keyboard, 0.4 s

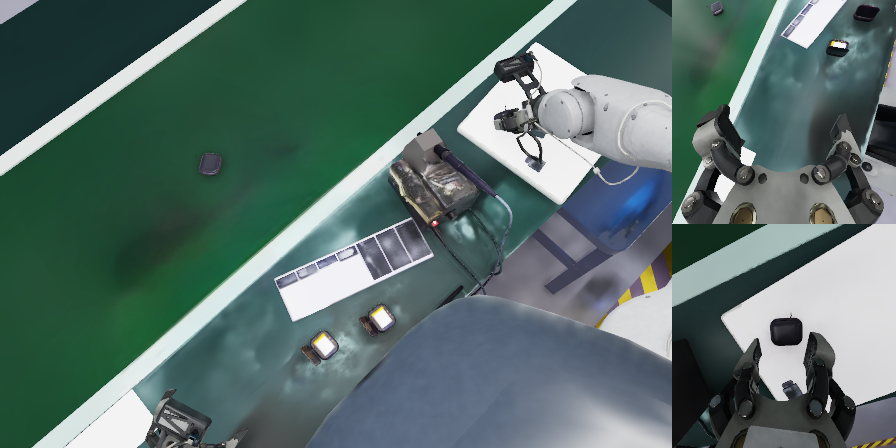R 366 977 584, -18 88 45, 93 0 37, 63. L -206 915 11, 27 57 77, 90 14 -42, 121. Camera 1017, 0 94 34, 100 0 0

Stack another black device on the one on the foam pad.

R> a18 r38 s23 q6 L> d3 f2 w4 e1 x1
